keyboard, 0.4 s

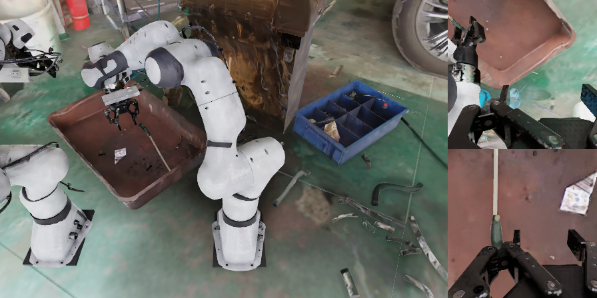R -412 905 967, 15 95 -26, -86 0 -51, 63. L -618 606 896, 1 88 47, -100 2 -1, 88. Camera 991, 0 74 68, 100 0 0

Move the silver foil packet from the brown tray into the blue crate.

R> a23 r1 s81 i13 e13 j5 z25
